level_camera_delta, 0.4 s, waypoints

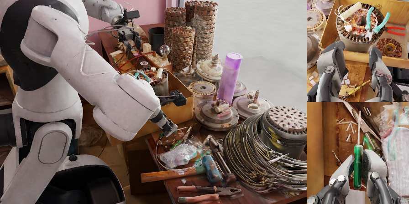R 66 659 765, 51 82 26, 45 1 -89, 13. L -88 458 1123, 49 41 -77, -84 0 -54, 36. Camera 720, 0 57 82, 100 1 0

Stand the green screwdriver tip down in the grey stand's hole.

R501488500500500500487 L498501504498500499501
